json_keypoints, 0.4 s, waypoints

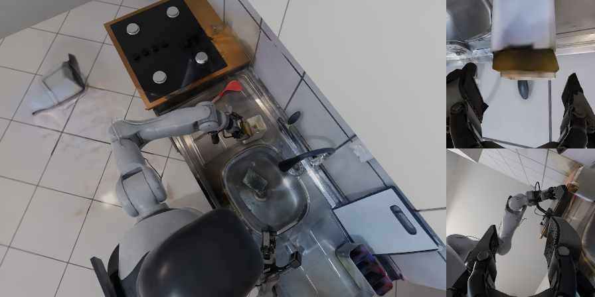R 297 -62 200, 46 81 35, 45 13 -88, 58. L 460 361 121, 60 -22 -77, 33 94 -1, 91. Camera 153 25 1203, 16 26 -95, 86 -51 0
{"right": {"points": [241.5, -159.7, 157.3, 279.4, -67.2, 234.2, 314.5, -57.2, 165.5]}, "left": {"points": [387.7, 387.2, 213.3, 478.1, 413.2, 120.5, 441.8, 308.8, 121.8]}}

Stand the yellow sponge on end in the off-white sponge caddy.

{"right": {"points": [240.7, -159.2, 156.7, 279.2, -67.2, 234.0, 314.5, -57.2, 164.9]}, "left": {"points": [330.9, 408.2, 255.0, 421.5, 435.6, 162.4, 384.8, 329.7, 162.9]}}
